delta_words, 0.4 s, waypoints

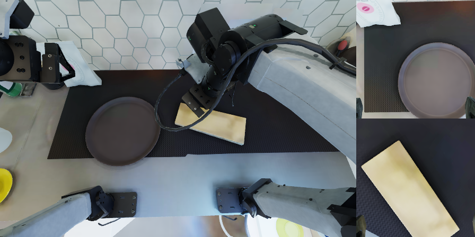R 84 377 240, -4 96 29, 73 -17 67, 98. L -276 249 215, -2 89 46, 100 2 2, 98. Camera 549, 1 92 40, 100 -1 0

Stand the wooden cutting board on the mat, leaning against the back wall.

R left 50 down 117 away 3 tipnear 7 ccw 28 tipright 11
